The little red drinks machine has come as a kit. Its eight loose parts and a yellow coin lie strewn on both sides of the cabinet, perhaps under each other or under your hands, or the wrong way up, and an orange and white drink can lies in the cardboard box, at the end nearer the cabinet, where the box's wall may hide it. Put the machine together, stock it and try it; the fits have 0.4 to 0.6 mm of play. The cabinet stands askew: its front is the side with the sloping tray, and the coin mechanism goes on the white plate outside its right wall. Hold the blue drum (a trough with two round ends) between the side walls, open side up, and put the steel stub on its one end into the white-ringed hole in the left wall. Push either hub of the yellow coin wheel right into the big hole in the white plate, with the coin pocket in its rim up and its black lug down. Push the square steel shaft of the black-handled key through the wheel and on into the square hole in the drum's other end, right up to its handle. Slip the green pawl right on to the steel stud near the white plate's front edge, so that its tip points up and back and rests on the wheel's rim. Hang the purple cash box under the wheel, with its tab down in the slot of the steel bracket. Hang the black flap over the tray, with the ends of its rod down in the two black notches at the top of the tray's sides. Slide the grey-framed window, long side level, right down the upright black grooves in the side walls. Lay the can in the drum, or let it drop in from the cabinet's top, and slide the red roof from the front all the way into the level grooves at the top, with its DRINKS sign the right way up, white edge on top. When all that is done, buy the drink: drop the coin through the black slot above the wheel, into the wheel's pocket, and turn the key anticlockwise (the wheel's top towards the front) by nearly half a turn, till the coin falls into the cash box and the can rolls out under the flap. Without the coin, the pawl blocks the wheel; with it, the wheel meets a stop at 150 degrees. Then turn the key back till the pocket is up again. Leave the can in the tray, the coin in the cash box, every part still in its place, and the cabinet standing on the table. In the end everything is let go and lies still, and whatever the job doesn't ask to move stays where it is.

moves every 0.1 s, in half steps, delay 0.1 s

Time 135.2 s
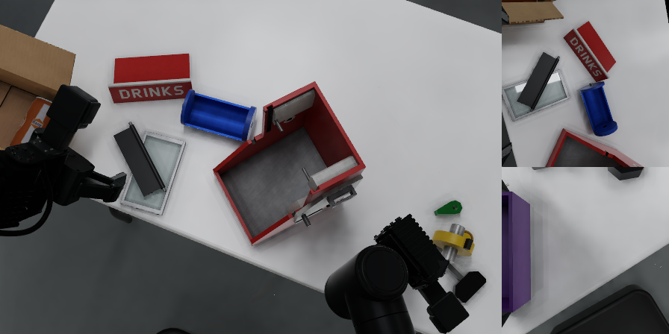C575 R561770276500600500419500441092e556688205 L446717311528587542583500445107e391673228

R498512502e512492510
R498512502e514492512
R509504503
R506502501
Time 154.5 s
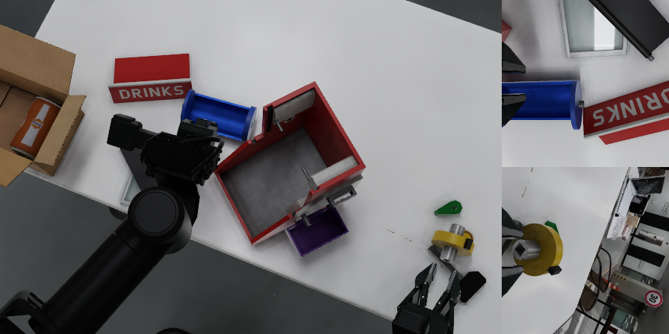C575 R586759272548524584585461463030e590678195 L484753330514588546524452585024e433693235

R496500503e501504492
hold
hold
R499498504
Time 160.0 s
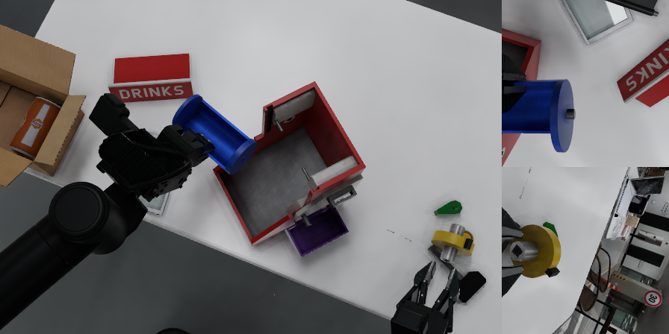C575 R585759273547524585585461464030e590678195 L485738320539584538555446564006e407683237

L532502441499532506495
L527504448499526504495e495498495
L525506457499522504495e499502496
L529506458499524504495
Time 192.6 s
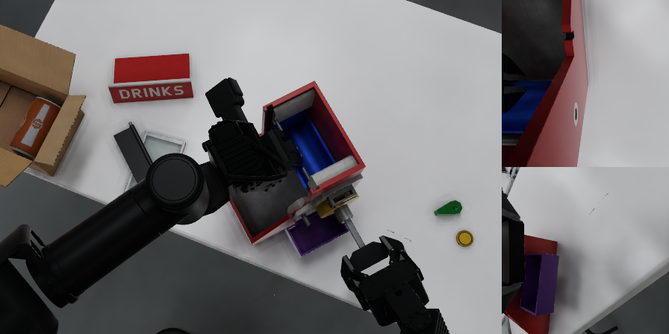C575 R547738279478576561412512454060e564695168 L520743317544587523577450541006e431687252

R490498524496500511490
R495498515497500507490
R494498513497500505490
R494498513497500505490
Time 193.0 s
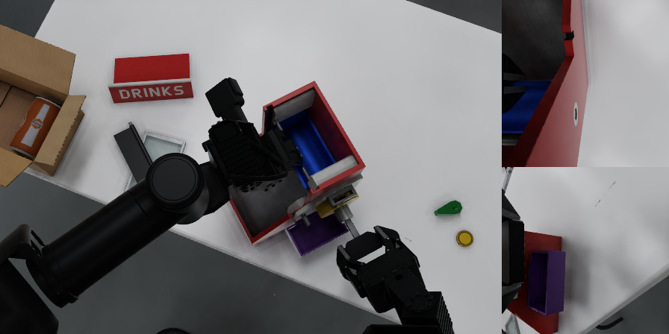C575 R545738283474576559412506453060e563695173 L520743317544587523577450541006e431686252

R493498516497500507490
R496500511
R496498511497500505490
R494498511497500505490
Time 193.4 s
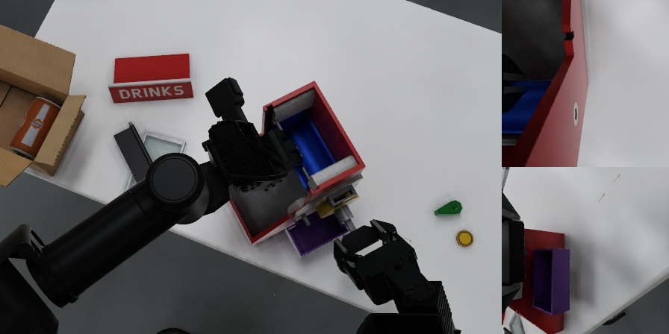C575 R544738285471576558412502453060e562695176 L520743317544587523577450541006e431686252

R496498511499500504490
R499500506
hold
hold
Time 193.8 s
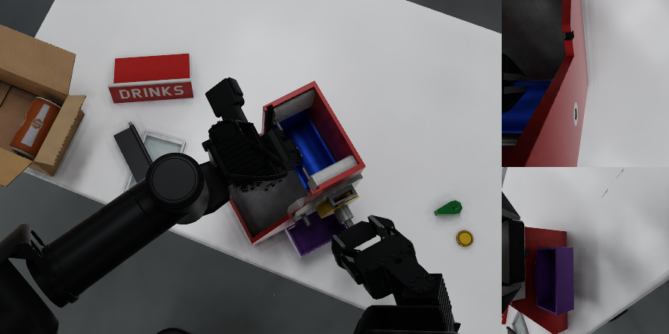C575 R543738286470576558412500453060e562695178 L520743317544587523577450541006e431686252

hold
R498498502
R499498504
R497498507
R497498507
R495498507
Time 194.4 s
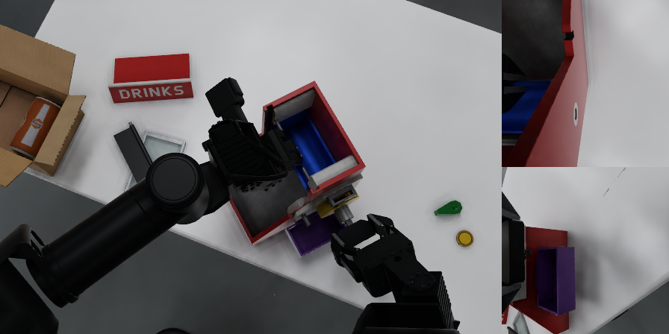C575 R543738287469576557412500453060e562695179 L520743317544587523577450541006e431686252

R495498507
R497496507
R498498502
R500498502
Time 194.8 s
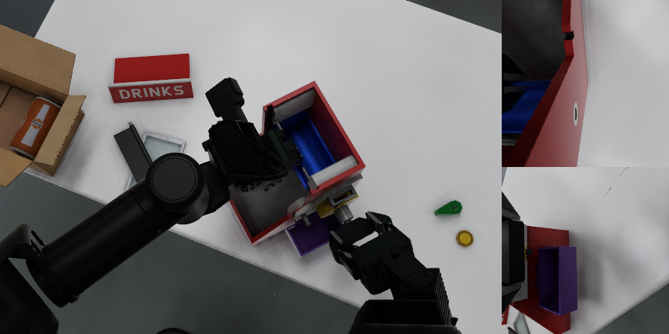C575 R543738288469576557412500453060e561695180 L520743317544587523577450541006e431686252

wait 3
R499498504
R497498507
R496500509
R496500509
R497500507
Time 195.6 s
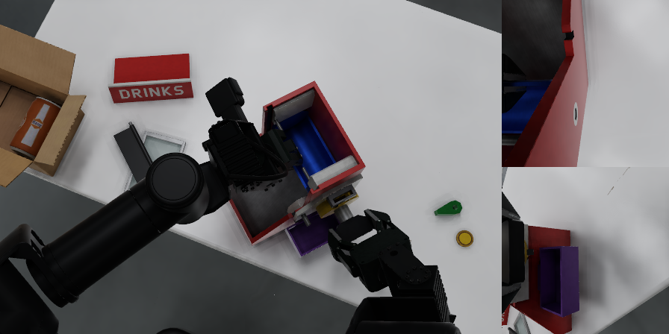C575 R542738289470576557412500453060e561695180 L520743317544587523577450541006e431686252

R499500504
R500500502
R502500498
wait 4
R500500500500500500514
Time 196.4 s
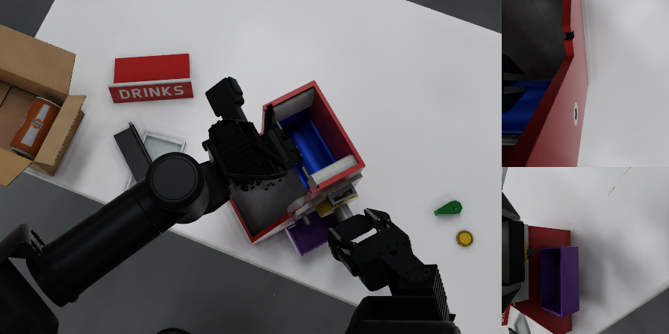C575 R542738289470576557412500453060e561695181 L520743317544587523577450541006e431686252

R500500500500500500514
R502502498498500500511
hold
hold
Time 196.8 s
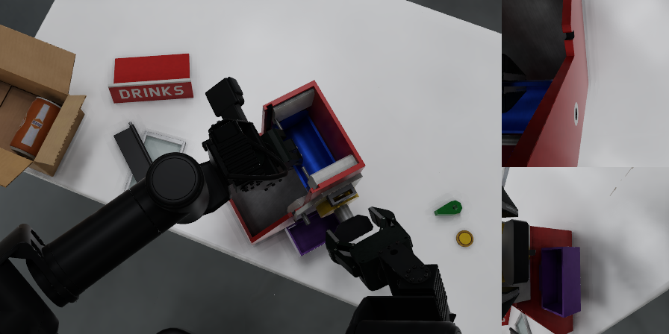C575 R542737289470576558412500453072e561695181 L520743317544587523577450541006e431686252

hold
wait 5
R503490493
R507480484
R511470480504498497500
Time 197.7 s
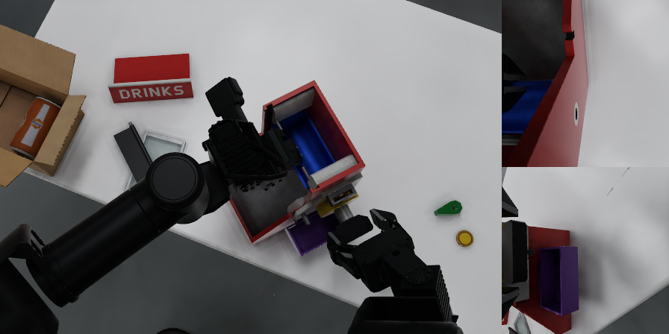C575 R543736288469576557412499453072e563694180 L520743317544587523577450541006e431686252

R514468475503496495500
R513478481510490486500
R513490492515482479500
R511500492516478475500
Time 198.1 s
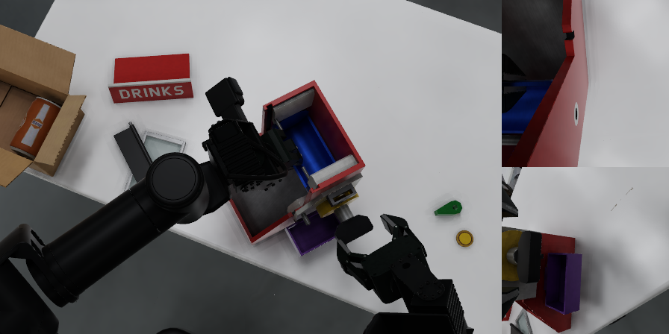C575 R546731285472575560416510447072e568693175 L520743317544587523577450541006e431686252

R515500495515478471500
R515504495515478471500
R516504497515478471500
R520506498513478469500
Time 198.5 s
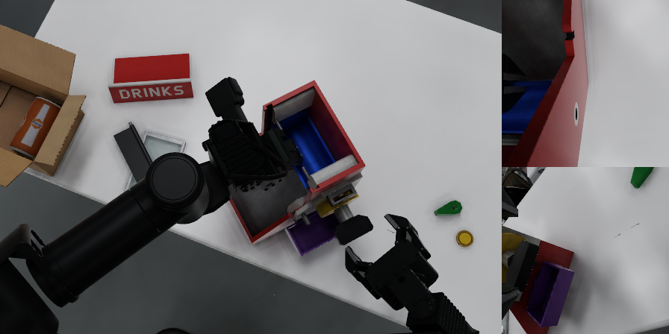C575 R549732284477574563427530438072e575691171 L520743317544587523577450541006e431686252

R518508501513478469500
R521508502513478469500
R520510500513478469500
R523512504513478469500
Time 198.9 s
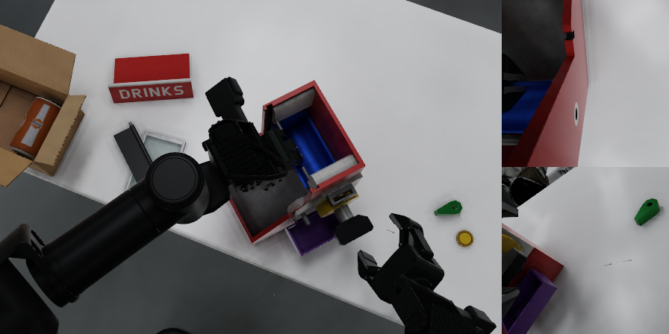C575 R554733285483572568449553432072e584686169 L520743317544587523577450541006e431686252

R523514504511478470500
R523514504511476470500
R523514506511476470500e522486496
R525514506511478470500e518486497
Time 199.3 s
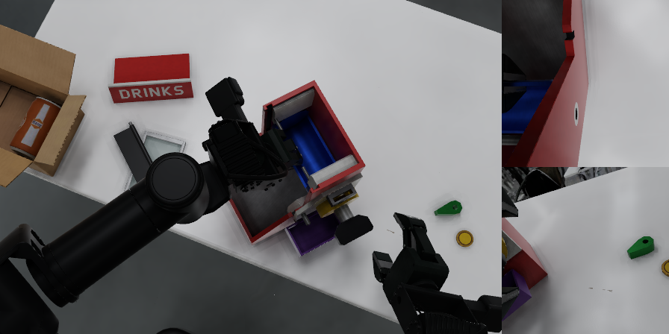C575 R559736286487569571474567430072e590683168 L520743317544587523577450541006e431686252

R523516504509478472500
R523516506509476470496
R524514508509476470500
R524516508509476470500
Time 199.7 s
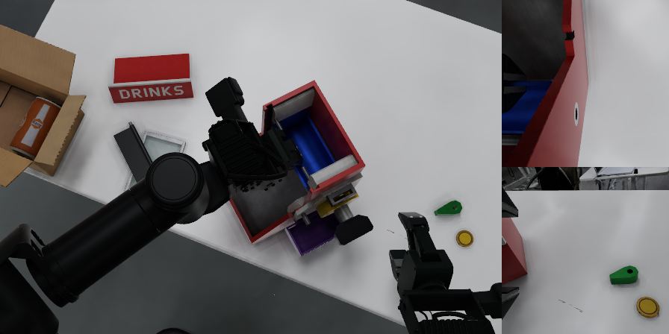C575 R563738287489567574497574433071e594680168 L520743317544587523577450541006e431686252

R526516508509474470500
R526516508509474472500
R526514508507474472500
R526516508507474470500
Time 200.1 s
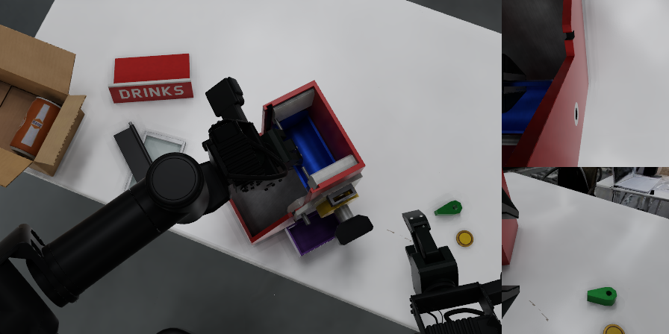C575 R568742288489564576528575440069e599676171 L520743317544587523577450541006e431686252

R526514510507474470500
R526516508505474473500
R526514510505474473500
R526514510503472473495
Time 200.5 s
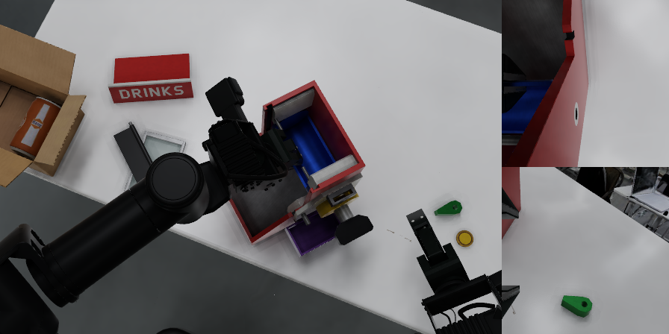C575 R573745290488563577551570450069e602673173 L520743317544587523577450541006e431686252

R526514510503472473495
R528514511503472473500e507490517
R526516510501472473500
R524514512502472475500
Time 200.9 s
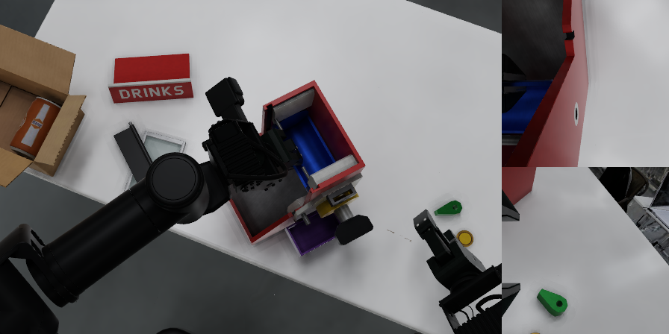C575 R579748291485565575575557466065e604670178 L520743317544587523577450541006e431686252

R523512512500470476500
R523512512497470474500
R523510514497472474500
R521512515497472474500
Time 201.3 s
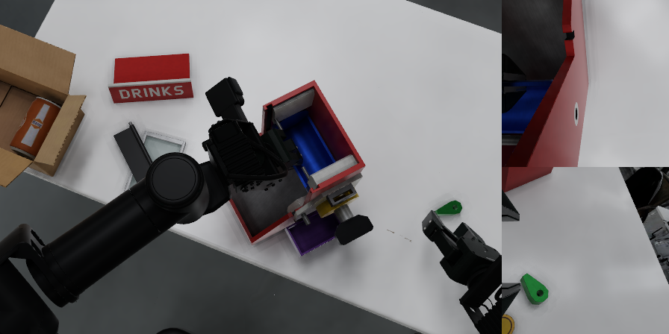C575 R585751293482569571590541483065e605667183 L520743317544587523577450541006e431686252

R519514513495470474500
R517514513494470477500
R517512513492470477500
R517512513490472475500
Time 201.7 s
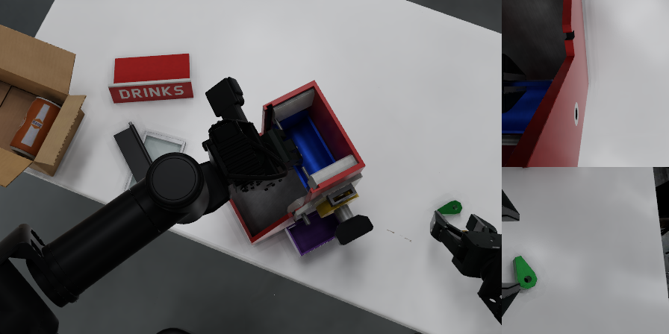C575 R589755295481575563597524501065e606664190 L520743317544587523577450541006e431686252

R513510514490476477500
R504506511494482487500
R501506508494484489500
R505510505491484485500
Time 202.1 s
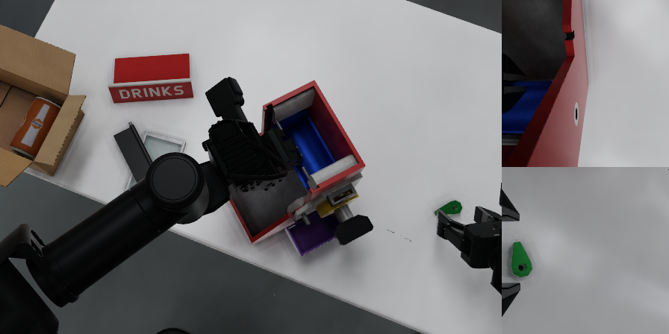C575 R592756297482580557598513513065e605662197 L520743317544587523577450541006e431686252

R503510508491482483500
R499508508491482483500
R499510508491482485500
R495504507495490493500
